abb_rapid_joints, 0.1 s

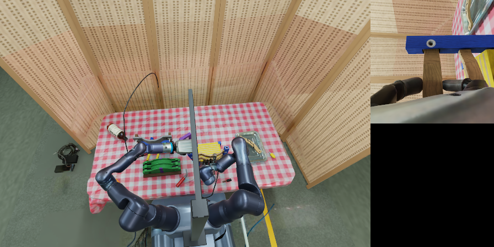R joints 77 -94 35 -123 47 99 133, 351 -170 171, 79 -61 -1, 0 1 -100, 25, tips -10 93 117, -27 115 147, -30 76 98, -43 78 82, -58 81 72. L joints -43 -88 -67 -89 -134 39 -83, 358 -12 221, 2 -21 -98, 2 -98 21, 40, tips -2 88 122, 15 120 149, 17 78 90, 32 83 76, 51 85 69. Camera -151 23 1282, 56 -2 -83, -7 -100 -2
T_ROB_R: MoveAbsJ [77.4,-94.1,35.4,-122.9,46.7,99.4,132.6], vmax, fine, tool0;
T_ROB_R: g_MoveTo 25.0;
T_ROB_R: Set_thumb [-10.2,92.5,117.4];
T_ROB_R: Set_index [-27.2,114.5,147.3];
T_ROB_R: Set_middle [-29.7,76.4,97.7];
T_ROB_R: Set_ring [-42.9,78.3,81.5];
T_ROB_R: Set_little [-58.4,81.2,72.2];
T_ROB_L: MoveAbsJ [-42.9,-88.3,-66.9,-88.8,-134.0,38.6,-83.4], vmax, fine, tool0;
T_ROB_L: g_MoveTo 39.6;
T_ROB_L: Set_thumb [-2.3,88.4,122.4];
T_ROB_L: Set_index [15.2,119.5,148.6];
T_ROB_L: Set_middle [16.8,78.3,90.4];
T_ROB_L: Set_ring [31.8,83.4,75.8];
T_ROB_L: Set_little [50.5,85.5,68.5];

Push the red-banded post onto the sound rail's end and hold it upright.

T_ROB_R: g_MoveTo 0.0;
T_ROB_R: Set_thumb [-10.2,92.3,117.8];
T_ROB_R: Set_index [-27.2,114.4,147.3];
T_ROB_R: Set_little [-58.4,81.2,72.0];
T_ROB_L: MoveAbsJ [-44.2,-88.0,-66.3,-87.6,-133.9,37.8,-84.5], vmax, fine, tool0;
T_ROB_L: g_MoveTo 46.1;
T_ROB_L: Set_thumb [-2.4,88.5,122.2];
T_ROB_L: Set_index [15.2,119.3,148.6];
